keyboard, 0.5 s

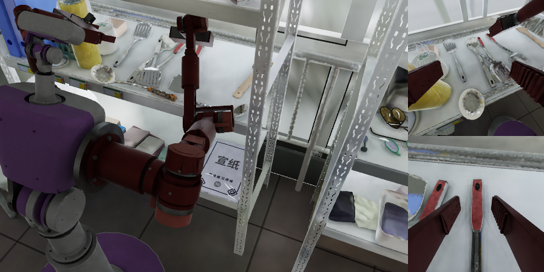R -26 820 1355, 18 69 70, 97 0 -25, 44. L -360 663 1165, 55 57 61, 72 5 -70, 92. Base. Head 0 46. Camera 867, 0 71 70, 100 0 0

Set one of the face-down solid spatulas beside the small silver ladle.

R> a5 f30 w1
